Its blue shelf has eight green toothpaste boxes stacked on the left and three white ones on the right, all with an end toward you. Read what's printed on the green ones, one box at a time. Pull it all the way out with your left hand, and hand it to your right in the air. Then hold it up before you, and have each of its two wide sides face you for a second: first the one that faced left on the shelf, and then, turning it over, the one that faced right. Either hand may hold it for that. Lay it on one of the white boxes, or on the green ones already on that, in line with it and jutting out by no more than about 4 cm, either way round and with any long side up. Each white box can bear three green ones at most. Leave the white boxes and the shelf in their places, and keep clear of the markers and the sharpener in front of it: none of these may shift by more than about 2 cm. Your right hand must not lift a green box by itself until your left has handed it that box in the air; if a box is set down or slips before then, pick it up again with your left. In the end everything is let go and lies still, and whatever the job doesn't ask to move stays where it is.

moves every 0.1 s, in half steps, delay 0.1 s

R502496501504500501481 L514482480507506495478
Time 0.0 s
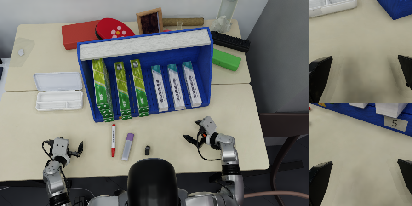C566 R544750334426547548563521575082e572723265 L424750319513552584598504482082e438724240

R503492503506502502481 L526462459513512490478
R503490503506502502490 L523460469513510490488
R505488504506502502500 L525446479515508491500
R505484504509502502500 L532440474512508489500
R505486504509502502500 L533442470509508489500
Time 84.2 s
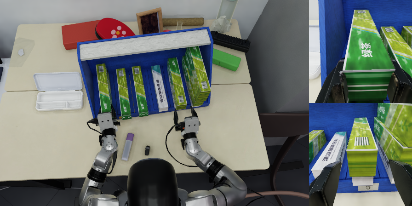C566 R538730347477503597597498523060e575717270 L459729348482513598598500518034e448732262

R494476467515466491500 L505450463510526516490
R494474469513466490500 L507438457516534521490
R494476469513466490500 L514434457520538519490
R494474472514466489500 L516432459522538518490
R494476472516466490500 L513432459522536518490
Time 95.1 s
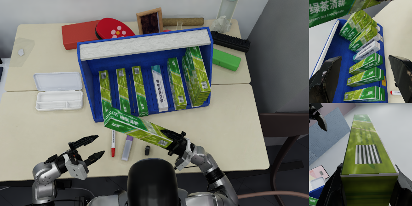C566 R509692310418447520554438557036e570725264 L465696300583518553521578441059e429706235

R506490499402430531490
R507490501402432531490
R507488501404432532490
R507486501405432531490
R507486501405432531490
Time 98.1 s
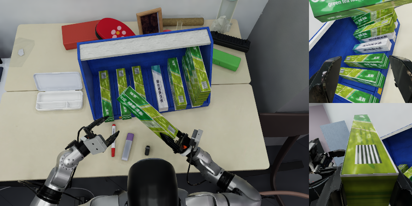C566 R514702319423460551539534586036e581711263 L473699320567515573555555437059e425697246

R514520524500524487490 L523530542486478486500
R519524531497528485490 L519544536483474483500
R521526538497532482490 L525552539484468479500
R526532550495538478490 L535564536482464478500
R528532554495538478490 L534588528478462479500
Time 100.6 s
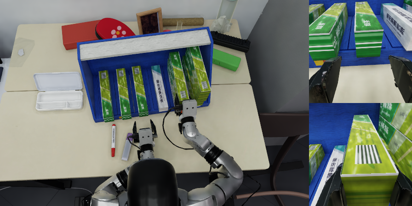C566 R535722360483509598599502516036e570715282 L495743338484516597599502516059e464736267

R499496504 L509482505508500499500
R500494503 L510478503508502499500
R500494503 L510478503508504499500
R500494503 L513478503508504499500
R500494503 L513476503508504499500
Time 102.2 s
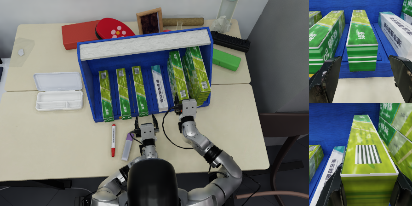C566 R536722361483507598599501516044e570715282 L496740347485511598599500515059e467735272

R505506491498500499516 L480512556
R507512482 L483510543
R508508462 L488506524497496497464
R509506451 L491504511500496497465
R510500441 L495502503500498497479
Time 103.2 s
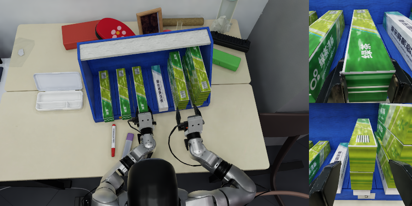C566 R539719344475501597597496525060e579711269 L494740353485514598599502515034e467732277

R496488471512480495500 L515432476501514524490
R497488469512478492500 L516428477501520524490
R497488466513476490500 L511422478501522527490
R500494474509482492500 L503440484502516520490
R499492476511482493500 L499444486502520517490
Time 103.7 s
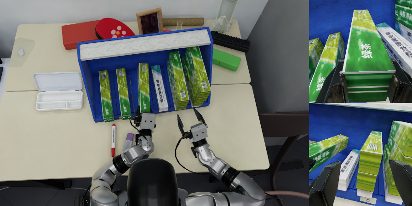C566 R537714338458491590590486541060e583706263 L497726348498512599597523499034e460729280

R502494473513478490500 L490438487503524518490
R501492467516474487500 L487424484506530521490
R500488469516472487500 L490426481505536519490
R500486472516472487500 L484434482504538517490
R502488473514474489500 L481438479506538515490e432452491
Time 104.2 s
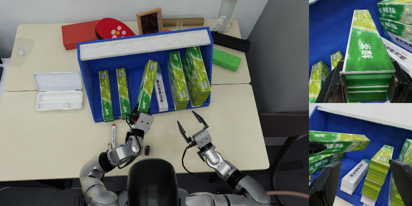C566 R535709332439483578578472556060e584702260 L495714344520513597589540476034e448721282

R502490473514474489500 L479442475505540512490e429450476
R502490473514474489500 L479440472507540511490
R500490474514474489500 L474444468511540509490
R501490477513474487500 L479442465513542506490
R501490480513474487500 L476442463516542505490
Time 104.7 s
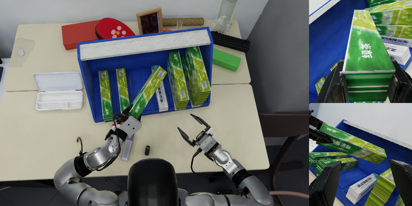C566 R533704326421479558561457567060e585700260 L490708336549518585571549449034e433709273

R501490483514474489500 L478436461519544505490
R500490484513474490500 L475438458521542506490
R500490484512476489500 L473438457523540506490
R500492484512476489500 L474438453525538507490
R500494487510476490500 L472438452528538507490
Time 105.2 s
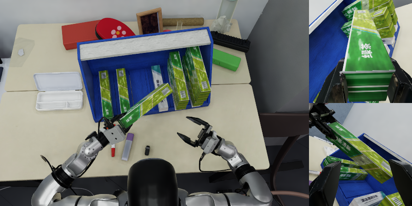C566 R530699321408481534538440570060e584700263 L485704324573518566548554431034e426701258

R499494489510476490500 L472440449529536508490
R496496489509476489500 L471444447528534510490
R493498489509476489500 L471450447528532510490
R493500489508476491500 L472456452526528509490
R498502496502486494500 L478466469521518506490
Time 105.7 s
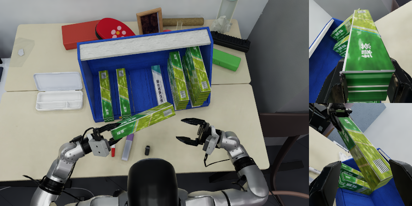C566 R525696316401487509516427567060e583701268 L480697311588516545524567430034e425701250

R498504499499488494500 L482474475516514505490
R497504497499488494500 L483478476515514504490
R496502499501488496500 L483478476513514503490
R499504502498492499500 L484478482510510500490
R499504502497494497500 L485478487508508499490
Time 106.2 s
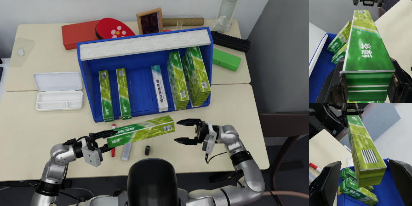C566 R523696314400492496504422563060e581702272 L478696305592519535510574433034e426703248

R499504502497492497500 L486478489510508498490
R497504500500492497500 L486480489510508498490
R496504502498492499500 L486480489510508498490
R496504499498492496500 L486480489508510499490
R499504502496496499500 L489480494507506498490
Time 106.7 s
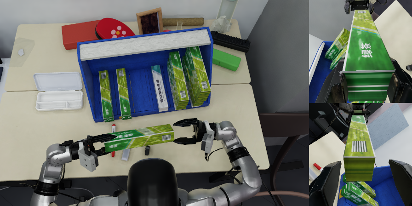C566 R520696313401497486495419559060e580703275 L476695301594521527501577436034e426704249

R503504505493500502500 L490482500505500497490
R505502507493502502500 L492486504504498495490
R505500507493502502500 L493484505502496494490
R506500505493504502500 L493484505502496494490
R506500505492504504500 L492484506502496494490
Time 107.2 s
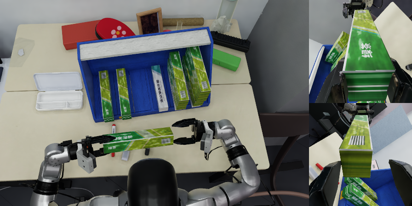C566 R520696313401497485493419559060e579704276 L476695300594521525500578437034e426704249

R503502505493504502500 L493486505504496495490
L496490505
L499494502
hold
hold
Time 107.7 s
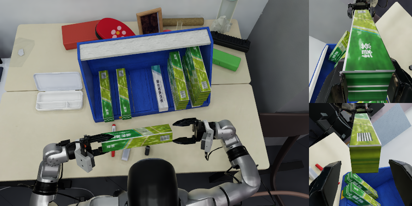C566 R521696313401496487495421561060e579704276 L475693301594518527503579438034e426703249

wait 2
R481500498 L519502502
R463498498500498500500 L538504508
R458502494 L542510506
R465502495 L533514507
R478502495503498500465 L519512505
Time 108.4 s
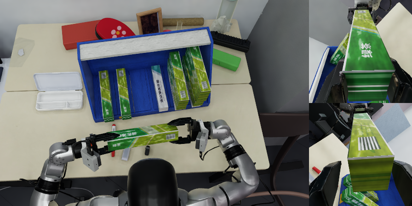C566 R515696313401495487496422562060e578704277 L481693302595517528503579439034e425702250

R487500494503498500465 L510508503
R493500496503498500479 L504508501
R494500495504496498489 L502504501
R494500495503496500491 L503504500497500500526
R492500494503496500491 L503504500497500500526
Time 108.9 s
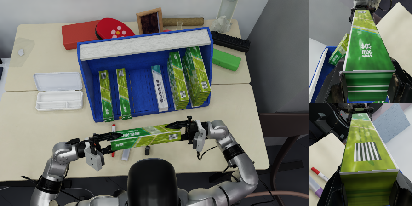C566 R514696314401495487496422562034e578705277 L482693302594517528503579439042e425702251

R501500496503496500491 L481504495496502502517
R510494500 L459502490
R503486500503512513490 L436500489500492500500
R493476502504524521490 L435500488503484500500
R490478497506520518490 L454500490503486503500
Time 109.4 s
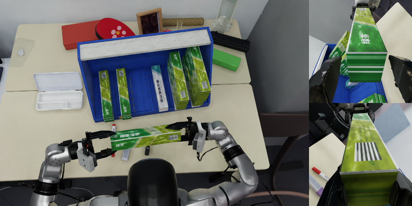C566 R514697313401492492501422562034e579706276 L473694301593517531507578437059e426704247

R487476497508520519490 L462502492502482504500
R490474502507522526490 L465508492500478503500
R492472504507522526490 L467514493497476503500
R488482493511520524490 L475512495502474504500
R488482495510522529490 L481516498501472506500
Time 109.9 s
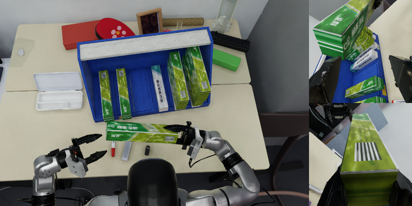C566 R512693313403477507523422558034e579709271 L466695300587517546517578440059e428707240

R489484494508516522490 L487512500499480504500
R491486492511514524490 L494508501499490504500
R492488491513518529490 L497506500
R494490492509514523490 L498506499
R493494489514512524490 L498506499
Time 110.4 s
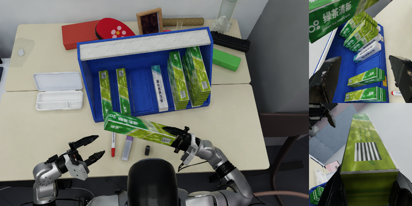C566 R511691312411457518546426549034e575718267 L465695300583517554521579442059e430709236

R493494486516512531490 L498506499
R495496488511510524490 L498506499
R498500493542530499490 L498504499
R499500494572550484490
R499500494596566478490
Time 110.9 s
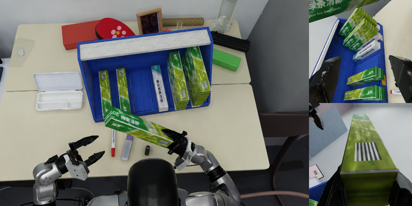C566 R511690310420443520560422520034e567727264 L465696300582518554521579442059e430709236

R500506497598572472490
R498506499599572470490
R497504497599572470490e435532491
R497506497599572470490e439526489
R497506497599574470490
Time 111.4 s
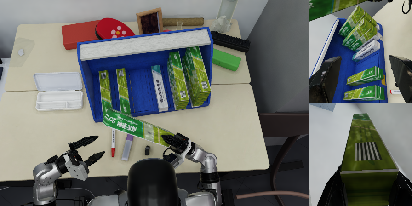C566 R510689307421442521532433433034e556734261 L465696300582518554521578442059e430709236

R496506499565548478490
R495502496530522488490
R495498493507502498490
R495496493
R495496493
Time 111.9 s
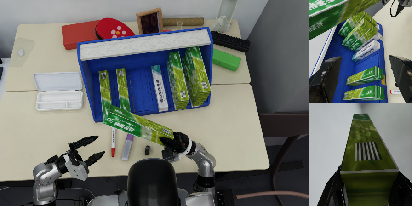C566 R510691307420445523509451413034e551736260 L465696300582518554521578442059e430709236

R495496493
R495498493
R495500496
hold
hold
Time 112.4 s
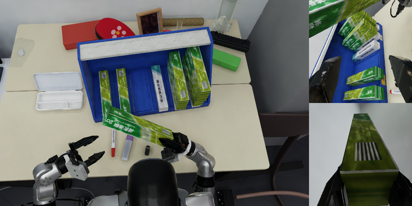C566 R509691306420444522510452413034e551736260 L465696300582518554521578442059e430709236

hold
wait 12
R500500500467476509490
R500500500432452517490
R503496497409432523490
R505494494405428528490
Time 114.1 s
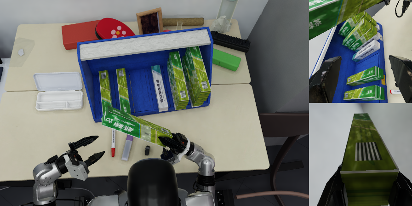C566 R509691308419447524529428437034e554735261 L465696300582518554521578442059e430709236

R505492491403426530490
R505492494402426531490
R506492499399428531490
R506492502398430533490
R506494502398430530490
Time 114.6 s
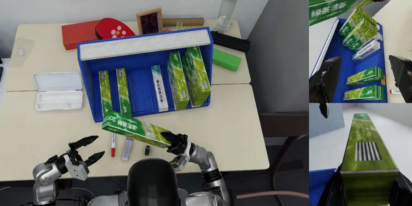C566 R510691310417447520556421524034e565729263 L465696300582518554521578442059e430709236

R506490499399430531490
R506488499402430531490
R506488499402432531490
R506488499402432531490
R506488499402432531490
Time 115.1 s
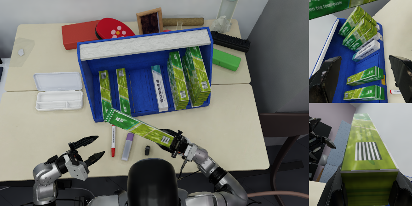C566 R509694311418447519534480592034e575719266 L465696300582518554521578442059e430709236

R507486501405432531490
R507486501405432531490
R507486501441456522490
R506486499477482512490
R507484498502498507490
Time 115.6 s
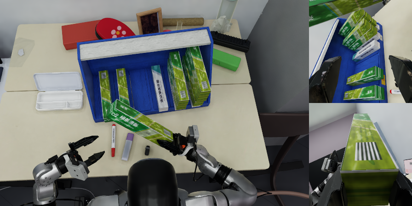C566 R507696311419445520495541591035e579713267 L465696300582518554521578442059e430709236

R507484498507500504490
R507486501509502502490
R507486501509502502490
R507488501509502502490
R504490501507502501490
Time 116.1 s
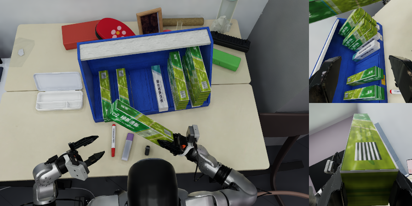C566 R508695310420443519494539592035e579712267 L465696300582518554521578442059e430709236

R502496501
hold
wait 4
R506506505499512489490 L506502515491490495500
R512510510496526479490 L510504529480482489500
R517512511497532472490 L514508543476476485500
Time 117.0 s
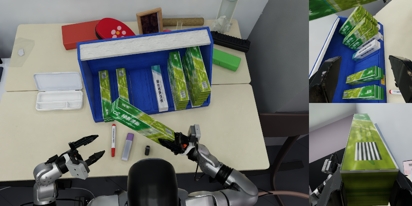C566 R510696312418449526504539592035e580710266 L465696302580519557526574439059e429707236

R518510510499532473490 L515512551474474484500
R520512514499534473490 L517520555474474481500
R522512518500534474490 L517526555475474480500
R523512522502534473490 L517532555478472479500
R525514526500534472490 L517538555478470479500
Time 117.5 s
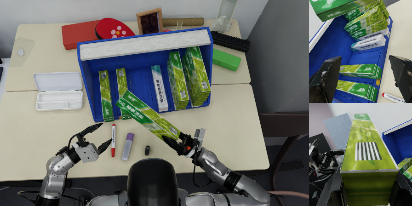C566 R516700316418469549537536586035e584701261 L469699314570519569548558435059e427703240

R527514530497534472490 L516548550481470479500
R529514534496534473490 L516554544482468478500
R530514540496536473490 L515562538485468477500
R530514545496536473490 L517566532487466479500
R531514551496536473490 L517572527488466477500
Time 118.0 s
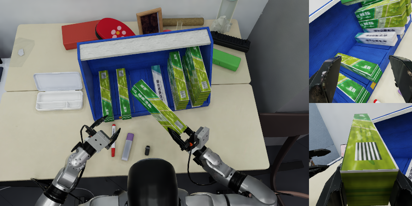C566 R523703324430488570566527570036e585694261 L472709325554516582573540444059e427706246

R531514554496536473490 L516574521491464477500
R533516561493536474490 L517574517494464479500
R535518568493538474490 L520570514494464482500e533566519
R536522573491540477490 L522564511497464485500e541566516
R534528575491542477490 L521562509497462485500
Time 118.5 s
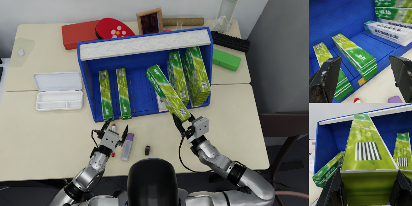C566 R530703337450500586586514550036e583696267 L475725330530514594592521467059e434720250

R533528579492542478490 L519556508500462484500
R532526578494540479490 L519546508501464486500
R527520556496528483490 L515526504504476493500
R524518546497524487490 L515514504505482494500
R519510544502522491490 L513508506505484494500
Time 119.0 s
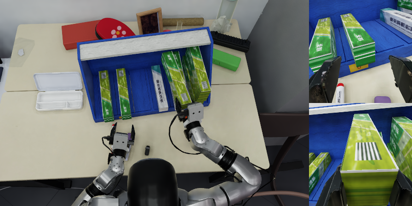C566 R534707350472509596596506528036e578702278 L477736332506515599599510492059e445732252

R513504544504520493490 L515506507506484492500
R514502537504518493490 L513504506507488495500
R514502530504516493490 L512500505505490497500
R509502523502510494490 L513498506507490495500
R507502516503506497490 L514498509507490495500
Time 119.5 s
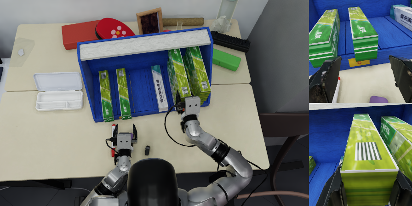C566 R535709357482508598598502518036e574705283 L478740333495515599600505505059e451735253

R504502514 L514498509506490492500
R503500513 L514498509506488492500
R501500514 L514498509506488492500
R501496511 L515494507507494495500
R502492507 L515488504506498499500
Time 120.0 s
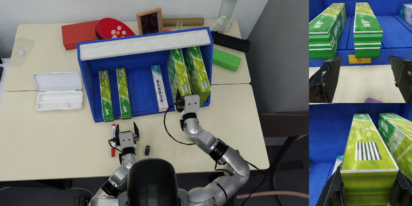C566 R536711359483509598599502516036e573707284 L478743335484515598599499516059e456737254

R502492504 L516484503507502501500
R500490503 L517482501507504501500
R500490503 L516484500507504501500
R500490503 L516482500506504499500
R500494503 L513484500506504499500
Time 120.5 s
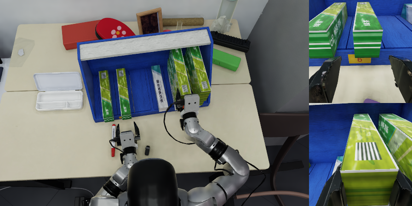C566 R536710360483508598599502517036e573707284 L479742335484514598599500516059e457737254

R502496501 L508490499
L504496501
hold
hold
hold
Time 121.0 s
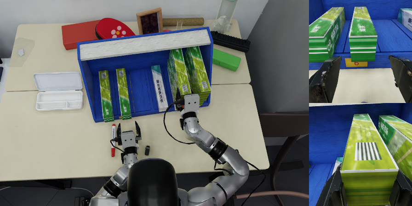C566 R536710360484508598599501516036e573707284 L480741335485512598599499515059e458737256

hold
R499504502 L493504528
R496512505501500498490 L487508554
R498512506501500498526 L480512569
R497510503500500497526 L477514569
R501512493497500497516 L480512556
R501516483 L483510543
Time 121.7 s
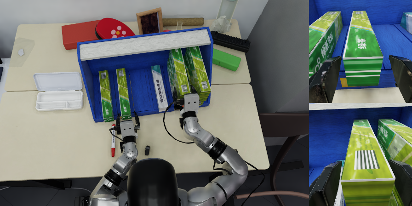C566 R536709361484505599599501516060e573707284 L478741349486511598599500514059e459736264

R504514464 L489508522497498497464
R506510451 L491504511498498499464
R505504440 L495502503498498499478
R503502433 L495500503498498499488
R501498439504486498500 L497492497498498499490
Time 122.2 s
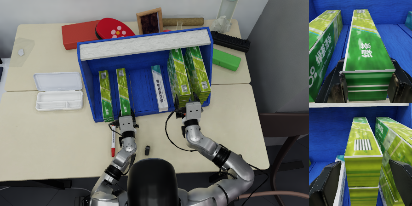C566 R538709350484505599599499516060e577705278 L477742351486512598599500515034e459736266

R497496446511476493500 L499482492500498500491
R494492454517468488500 L509464476503512505491
R490490456519466490500 L517448467508526512490
R490490458519466490500 L522432464511536514490
R492490460519466490500 L528428463511540512490
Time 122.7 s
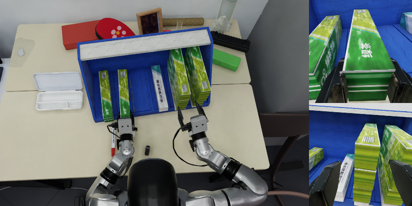C566 R538707341464495593593489535060e583700268 L478736346496510599600506503034e453734263

R494490464520468488500 L520430462511540512490
R497492466520470488500 L513432462513540513490
R495494468519470487500 L506430464513538513490
R497498469517470488500 L504428464514536514490
R498498470516470487500 L502430463514536514490e452456474
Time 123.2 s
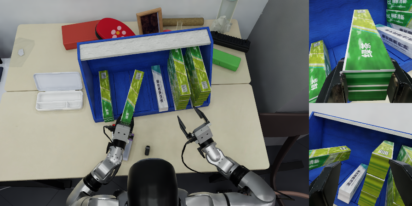C566 R535702333441484579579473554060e585695262 L481724337527507596594519472033e440726258

R500500472516470487500 L498430462515536513490
R499500473516470487500 L495428462518536512490
R499502476514472489500 L492426462520538514490
R499504476513472487500 L492426462520538514490
R499504479513472487500 L492426462521536515490
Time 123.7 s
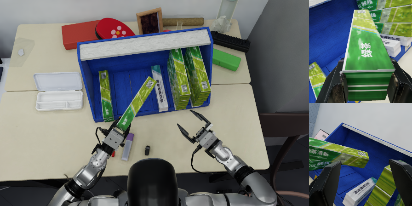C566 R532699327421480558560456567060e585694262 L481714327553506584579533448034e430715251

R498502480514472489500 L490428461523536513490
R498504480513472487500 L489432460523536516490
R497506482513472487500 L485436462524536517490
R498506483512474489500 L485438462526536519490
R497506485509474489500 L482442462526534519490
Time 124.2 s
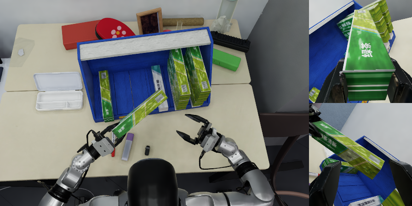C566 R528696321407481531536438569060e584697265 L480704316576506565555549432034e427706246

R496508486509474489500 L482448462525534520490
R495508488508472491500 L482452462525532520490
R495510488508476491500 L482458465523530519490
R499510494502484494500 L484468479517520511490
R498510496499486494500 L486472483515516510490
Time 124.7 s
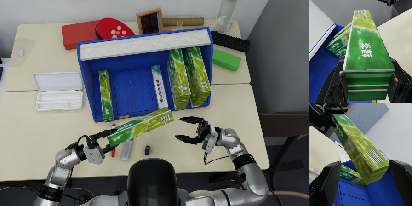C566 R525695317401488508514426566060e582701270 L478698307589511544527566429034e426704245

R497508497498486496500 L484474485515516510490
R495508496500486497500 L487474484515516510490
R498508499498490499500 L486476491513510506490
R498508499497490497500 L488478493512510505490
R497508497498490496500 L486478491512512507490
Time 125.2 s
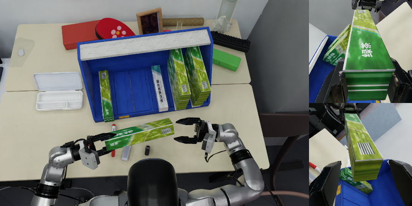C566 R522695315400494495502421562060e581702273 L477696303593516533512573432035e426703247

R494508495500488497500 L488478490514514509490
R493508496500486497500 L488480490512512507490
R497506500496492499500 L490482497509506502490
R502506504492498501500 L492484501
R505506504490502502500 L492486506
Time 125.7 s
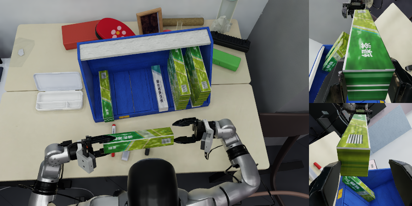C566 R520695313401498485493418557060e579703276 L476695300595520525500578437035e425702248

R503504505490502502500 L492486506
R503504505490502502500 L492486506
R503504505490502502500 L492486506
R505504504493502502500 L493488505
R503502503 L497490503
